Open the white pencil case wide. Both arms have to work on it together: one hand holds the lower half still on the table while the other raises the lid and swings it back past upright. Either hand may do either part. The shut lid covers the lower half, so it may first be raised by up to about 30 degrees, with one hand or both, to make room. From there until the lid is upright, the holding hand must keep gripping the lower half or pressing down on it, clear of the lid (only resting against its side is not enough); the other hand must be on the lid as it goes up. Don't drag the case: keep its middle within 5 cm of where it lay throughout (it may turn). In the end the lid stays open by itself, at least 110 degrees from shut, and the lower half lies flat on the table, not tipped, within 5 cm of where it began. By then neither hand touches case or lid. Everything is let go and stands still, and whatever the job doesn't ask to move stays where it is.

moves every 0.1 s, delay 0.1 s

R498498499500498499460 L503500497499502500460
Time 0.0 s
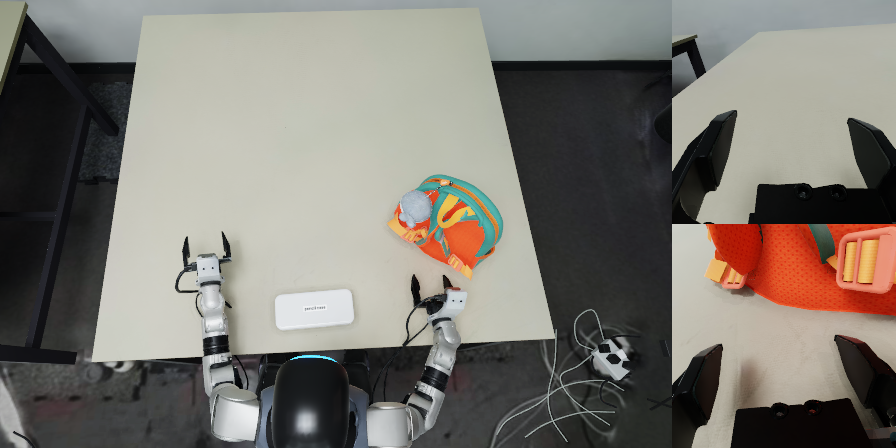C569 R565768316489526596597525504083e550749232 L418749337479499598596517521083e437747248

R496496497500497499460 L506500494498504500460
R489491493501492497460 L513500486496508500460
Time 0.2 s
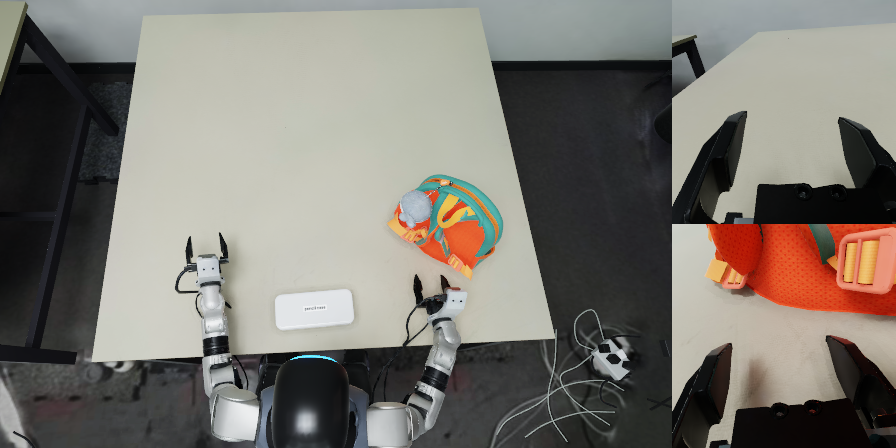C569 R565768315488526596597524506050e551749232 L419750336480500598596518519049e437747246

R484488490501489496460 L518499481495511500460
R478485488501485494463 L525499474494515500463
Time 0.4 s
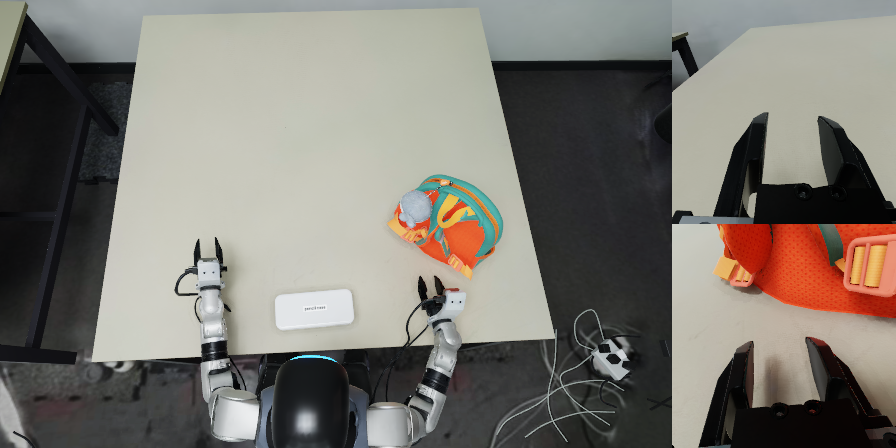C569 R563766314483527595597521511022e552749230 L421750332486504599597519513020e436747242

R474484486502483493479 L529499470493518500480
R469484483502480493500 L534501465491521500500
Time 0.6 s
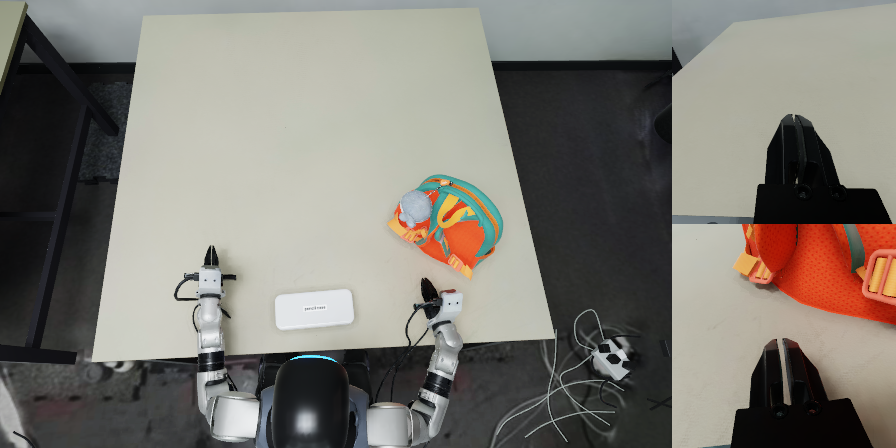C569 R559764311475527593596516521000e553748228 L425751326496509600598520502000e434747236

R466486481502479493500 L537502462491522499500
R462489480502478492500 L539505459490524499500
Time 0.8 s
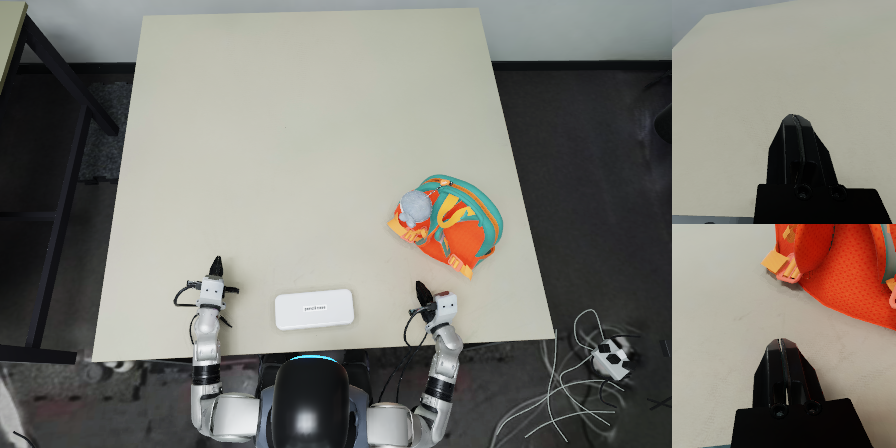C569 R554762309468528590595512530000e554747226 L430752321506513599598520491000e432746231

R460492479502477491500 L540507458490524499500
R460496479503477491500 L538510458490524499500
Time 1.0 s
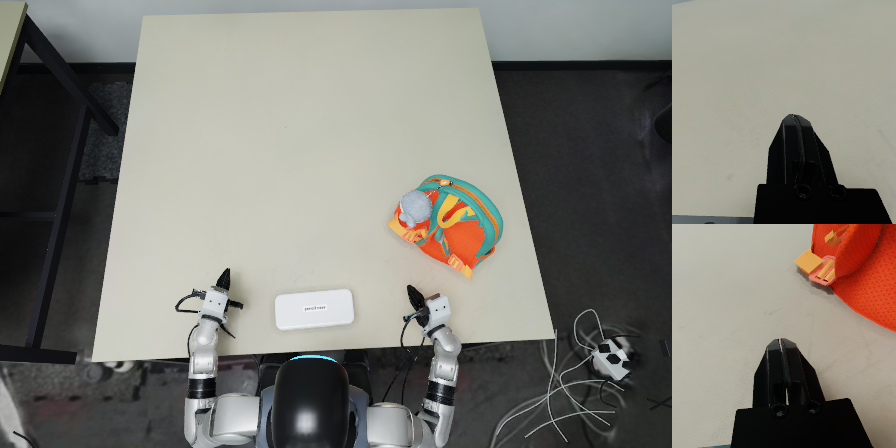C569 R546760305454529584588507546000e556745223 L438753311524522595594519472000e430743223

R460499478503478491500 L538512458490523499500
R462504479502479491500 L534513461491521499500
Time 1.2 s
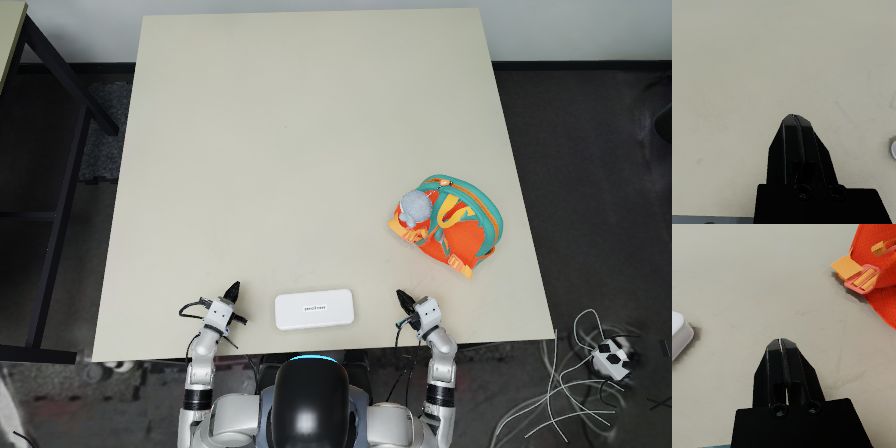C569 R538759302445530577582501558000e556744222 L444756303537528588589516457000e428740218

R463506480502480491500 L532514463492520500500
R468508483501483493500 L527514468493517500500
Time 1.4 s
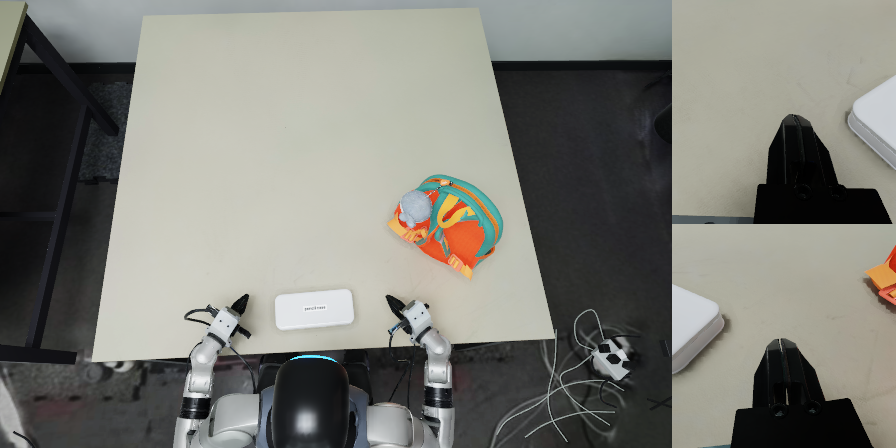C569 R532760298437533570573496568000e557744221 L450758296548532582583513446000e428737214

R471509484501486494500 L523514471493515500500
R480508488500490496500 L516511479495511501500
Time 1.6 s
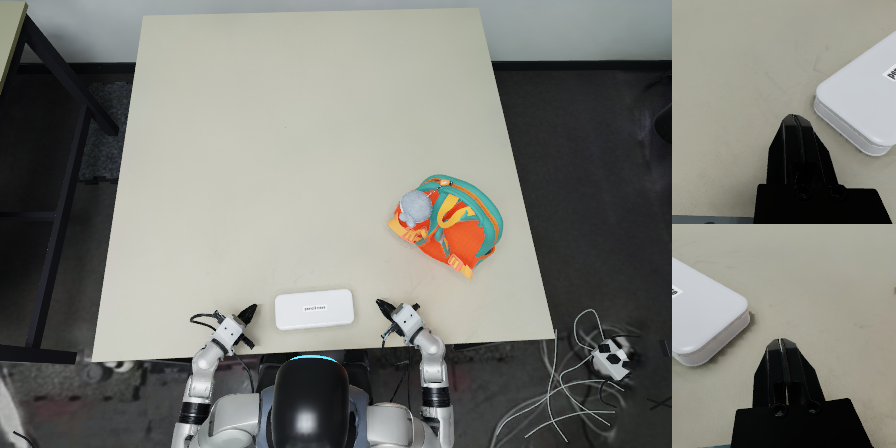C569 R527761297433534566568493573000e557744221 L453760292554534577579511439000e427736213

R486506491500493497500 L510509484496507501500
R493504495500497498500 L504506491498504501500
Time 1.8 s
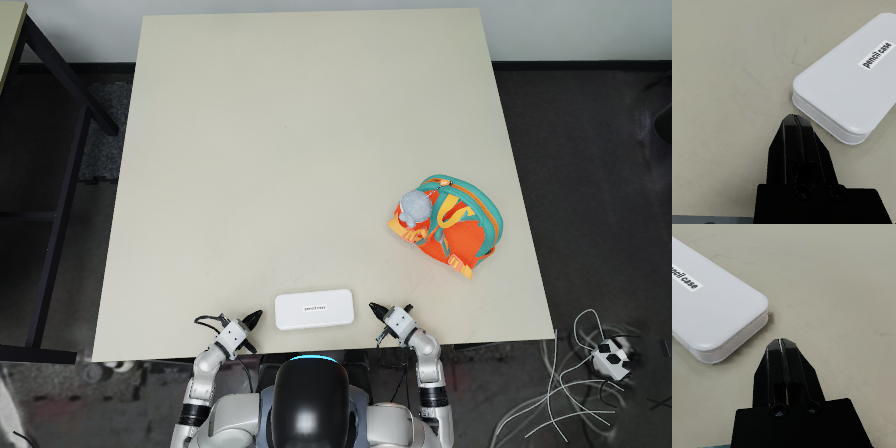C569 R524762295430536562564492577000e557744221 L456761289559536572574510434000e427735212

R497502498 L501504495
L498503497
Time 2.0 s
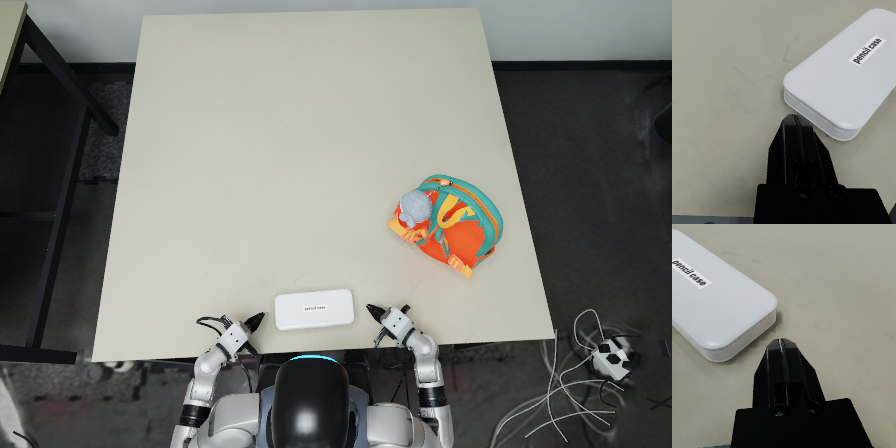C569 R522763294429537560562490578000e557744221 L457761288561536571573510432000e427735212

L497504497
L497503497
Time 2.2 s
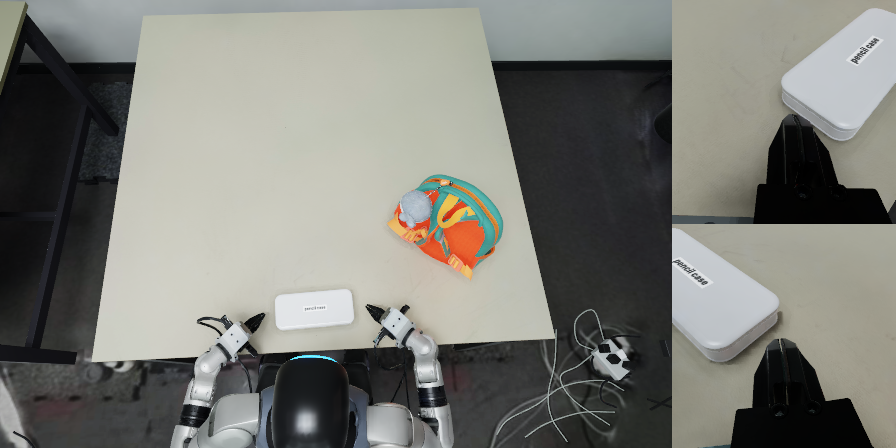C569 R522763294429537560561491578000e557744221 L457762288561536570572510432000e427735212

L497503498
L497503498
L497503498
L497504497
L497504497
L497503498
L497502498
L497502498
L497502499
L497502499
L497502499
L497502498
L497502499
L498502499
L498502499
L498502498
L498502498
L498502499
L498502499
L498502499
R497508498 L501510496
R494516496 L504519494
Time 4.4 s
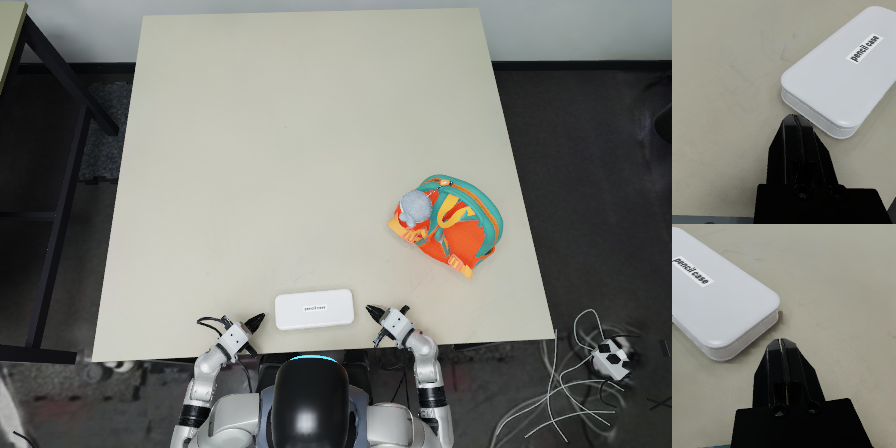C569 R522763294429537560562491578000e556744221 L457762288561537570572510432000e427735211

R489518494 L508519495
R485516494 L510516496
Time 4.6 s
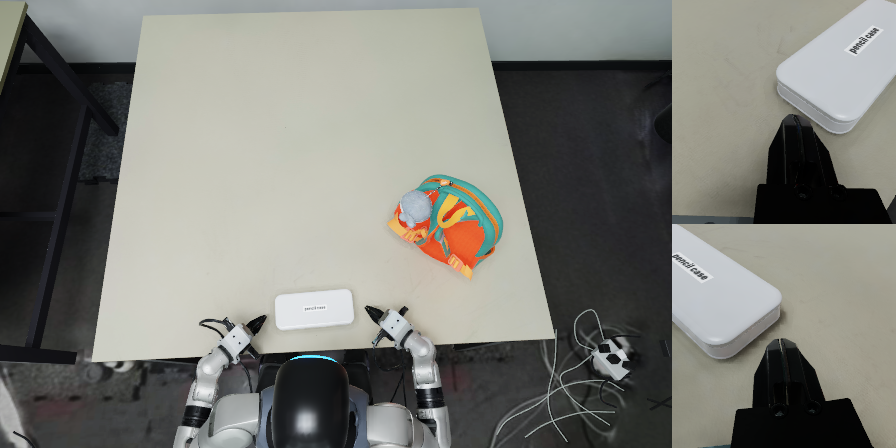C569 R521766293430536561563491577000e555745220 L458766286561537570572510432000e429736211

R485509495 L511509498
R486505496 L511505500
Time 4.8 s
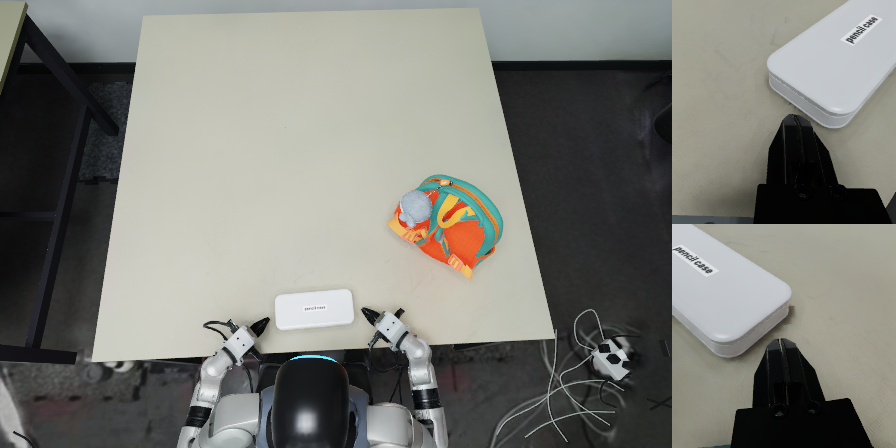C569 R519768293430536561563490577000e554746220 L460768286561537570572510432000e430737211

R487502496 L510502500
R487502497 L510501500
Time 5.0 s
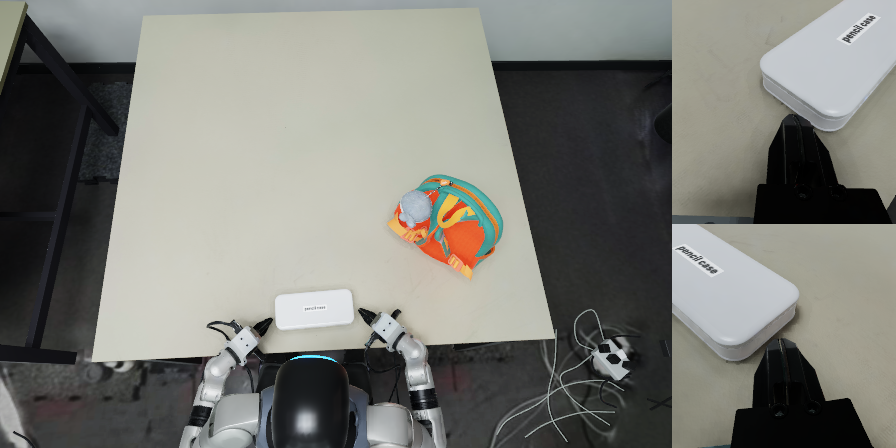C569 R517768292430536561562490577000e553746220 L462768286561537570572510432000e430738211

R489502497 L509501500
R490502497 L508501500
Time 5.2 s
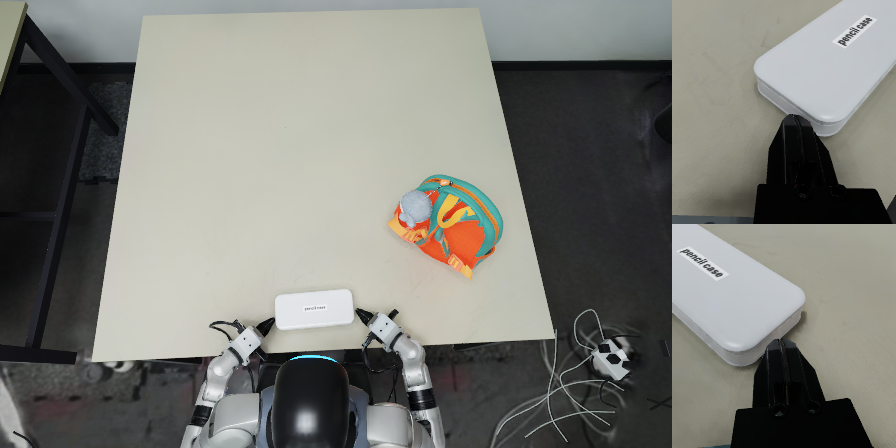C569 R515768292430537561563490577000e553747220 L463768286561538570572510432000e431738211

R493501498 L505500499
R494501498 L504500499
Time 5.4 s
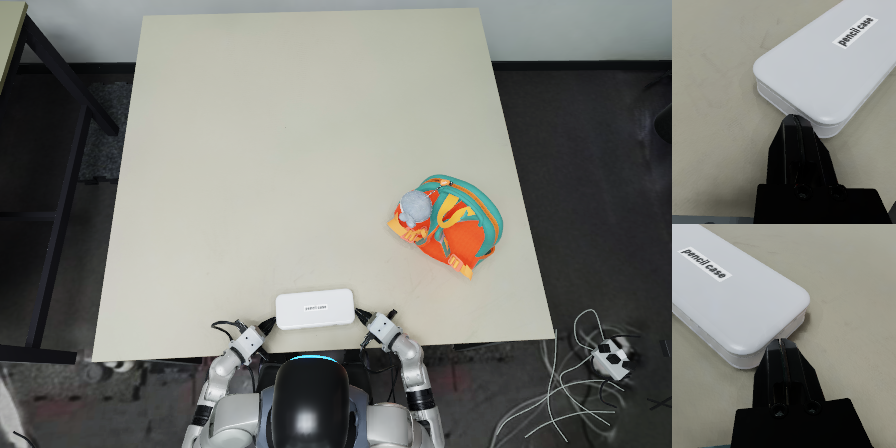C569 R515768293431537562564490576000e552747220 L464769287560538571573510433000e431738211

R495499498497498500500 L503498499497500499500
R494498498494498500500 L503497499494500498500
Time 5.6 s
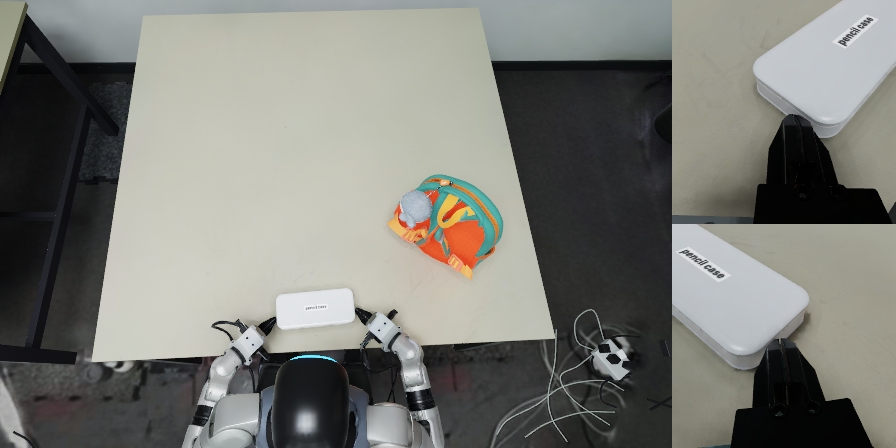C569 R515768293431538562564490576000e553747220 L464769287560539570573510433000e431738211

R494495497490497500500 L502495499490500498500
R494492497486497500500 L502492499486500496500
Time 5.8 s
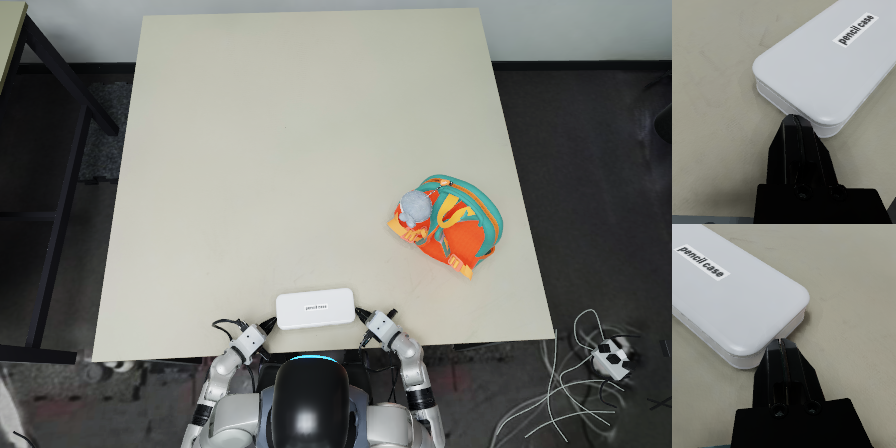C569 R515768293432542560563493577000e554746221 L464768287559542568573507432000e430738212

R494490497482498500500 L502490499483500496500
R495489498480499500500 L504489499481500495500
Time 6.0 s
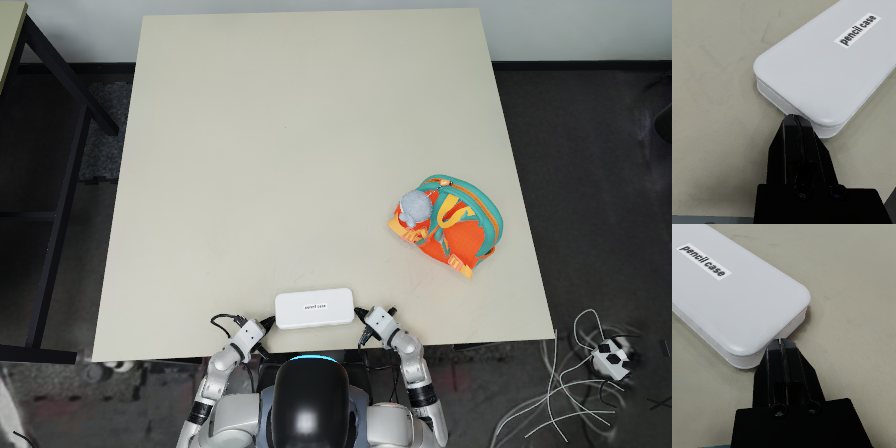C569 R515767293432548555563500578000e555746225 L463767287559549564574500432000e427738215

R496489498480499500500 L504489499480500495500
R496491498480499500500 L504490499480501495500
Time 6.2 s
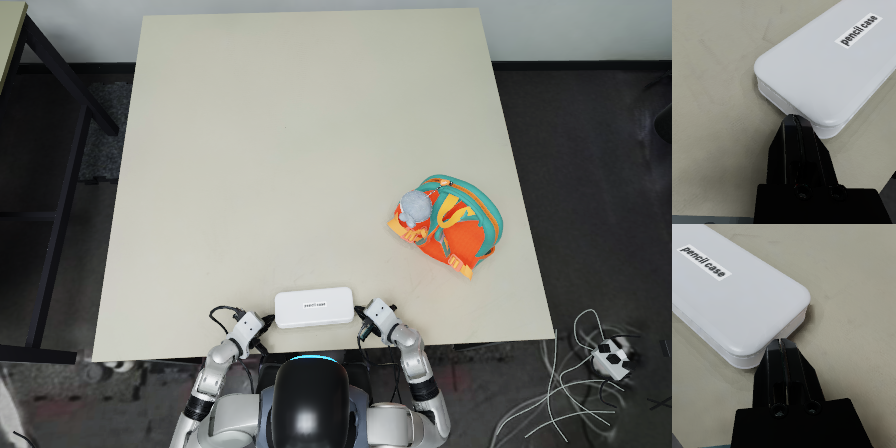C569 R515765294432553551563506577000e556745229 L463765288559553561574494433000e426738218

R496493497482498501500 L504492497483501495500
R496494496485498501500 L504494496485501496500
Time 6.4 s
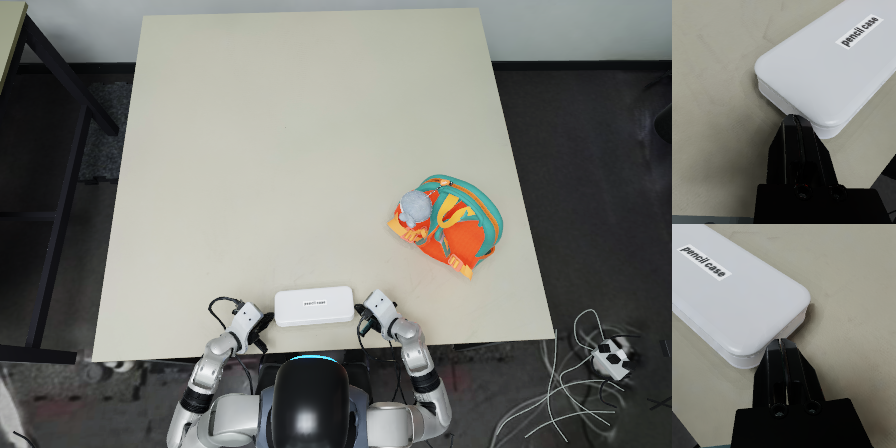C569 R515764294433560544564515576000e557744235 L463763289559560554574485435000e424738224

R496496496491498502500 L504496496491501496500
R496497497495499502500 L504497497495501497500
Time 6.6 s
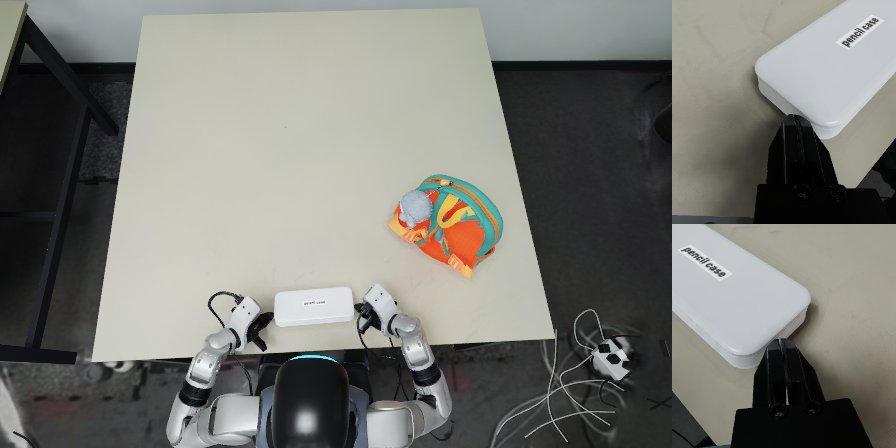C569 R515763294433562541564519575000e557744238 L463763288560562550574481436000e423738226

R499497498498498502500 L502498497498501497500
R501496500 L499498498
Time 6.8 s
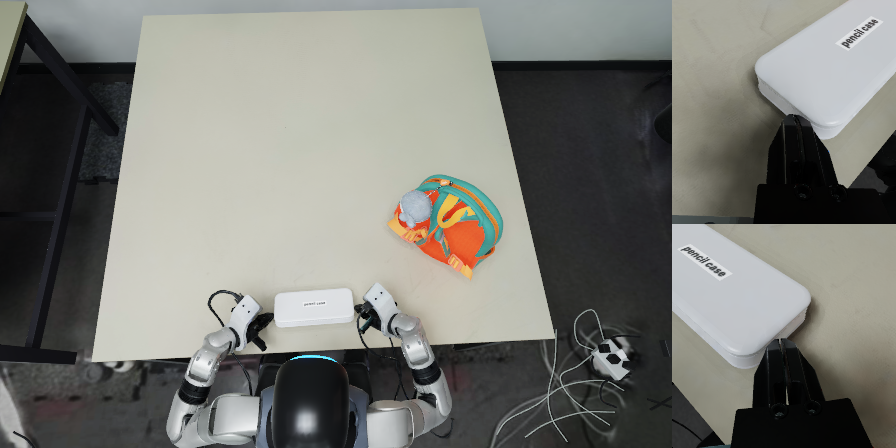C569 R515764293433563539564522574000e557743239 L463763288560564548574478436000e423738227

R505496501 L495497499
R508496503 L491498500
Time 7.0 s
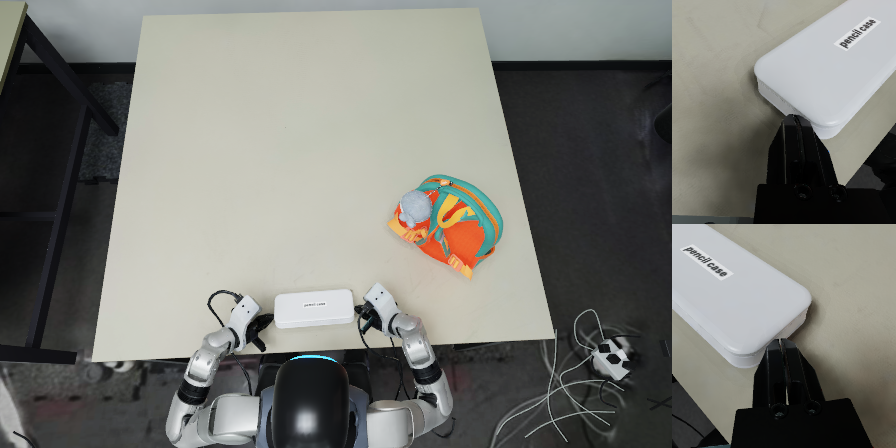C569 R515763293432563537562523575000e558743238 L463763287562563547573477435000e423737227

R509499501501500502500 L496500492506498500500
R507501499 L502503484510496500500
